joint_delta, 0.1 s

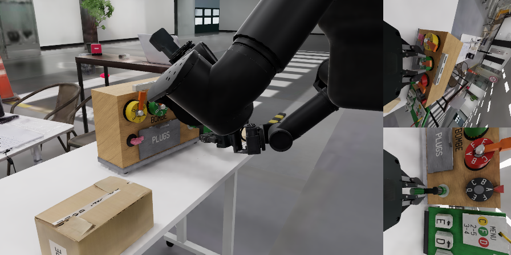R joints -11 -10 43 -47 -26 -33 -31, 490 -170 59, 97 -10 -23, -11 -99 1, 18. L joints -26 39 -49 -116 82 12 50, 499 53 288, 81 -31 -51, -9 -91 41, 34. Camera -128 780 500, 55 -76 -33, -81 -58 0

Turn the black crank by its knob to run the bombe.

R495509502505504503495482 L500500500500500500500501
